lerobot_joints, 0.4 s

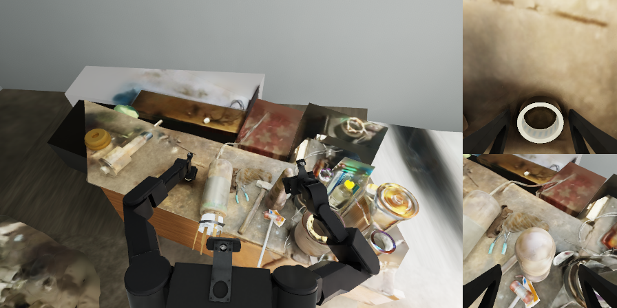R joints -42 52 23 -124 -58 -25 79, 448 -258 312, 73 26 -63, 34 -94 1, 81. L joints 65 -27 -79 52 78 17 -62, 611 250 17, 22 -3 -98, -12 -99 0, 62. Camera -111 -26 1152, 62 3 -78, 7 -100 1
{"right_j1.pos": -42.0, "right_j2.pos": 51.6, "right_j3.pos": 22.9, "right_j4.pos": -123.8, "right_j5.pos": -58.1, "right_j6.pos": -24.8, "right_j7.pos": 79.5, "right_grip.pos": 81, "left_j1.pos": 64.8, "left_j2.pos": -27.5, "left_j3.pos": -79.2, "left_j4.pos": 52.5, "left_j5.pos": 77.6, "left_j6.pos": 17.1, "left_j7.pos": -62.2, "left_grip.pos": 62}

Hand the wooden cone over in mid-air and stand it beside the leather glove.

{"right_j1.pos": -43.0, "right_j2.pos": 48.8, "right_j3.pos": 29.2, "right_j4.pos": -118.1, "right_j5.pos": -56.5, "right_j6.pos": -23.9, "right_j7.pos": 73.7, "right_grip.pos": 78, "left_j1.pos": 67.6, "left_j2.pos": -30.9, "left_j3.pos": -78.7, "left_j4.pos": 61.1, "left_j5.pos": 77.4, "left_j6.pos": 21.6, "left_j7.pos": -66.6, "left_grip.pos": 66}
